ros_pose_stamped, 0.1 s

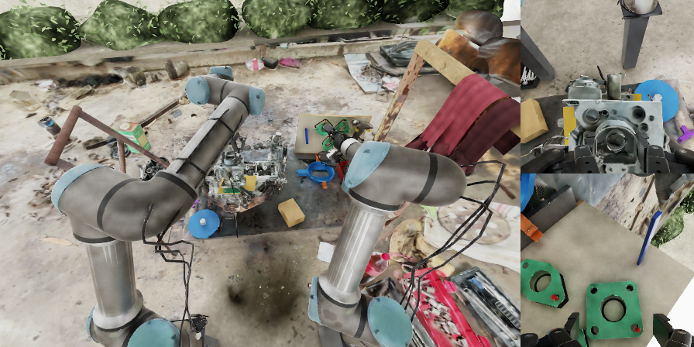R 756 -354 220, 93 15 -32, 16 64 75, 79. L 557 105 292, -39 2 -92, 14 99 -4, 45. Camera -43 26 924, 63 -4 -77, -8 -100 -2
right_pose: {position: {x: 0.7556, y: -0.3539, z: 0.2200}, orientation: {x: 0.303, y: 0.755, z: 0.297, w: 0.499}}
right_gripper: {position: 0.0788}
left_pose: {position: {x: 0.5570, y: 0.1050, z: 0.2921}, orientation: {x: -0.074, y: -0.977, z: 0.003, w: 0.201}}
left_gripper: {position: 0.0449}

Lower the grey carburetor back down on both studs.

right_pose: {position: {x: 0.7555, y: -0.3537, z: 0.2202}, orientation: {x: 0.303, y: 0.755, z: 0.297, w: 0.499}}
right_gripper: {position: 0.0784}
left_pose: {position: {x: 0.5551, y: 0.1037, z: 0.2910}, orientation: {x: -0.074, y: -0.977, z: 0.003, w: 0.201}}
left_gripper: {position: 0.0044}
